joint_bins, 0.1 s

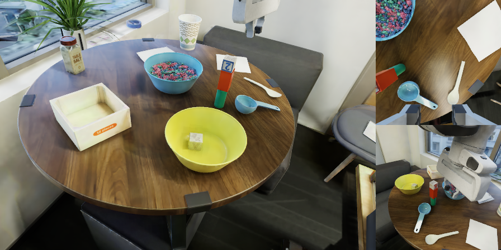R joints -2 21 -11 -112 5 121 37, 561 -122 187, -18 4 -98, -13 -99 -2, 31. Camera 404 527 410, 33 -66 -67, -85 -51 9

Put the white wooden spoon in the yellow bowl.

124 136 126 128 131 133 129 103
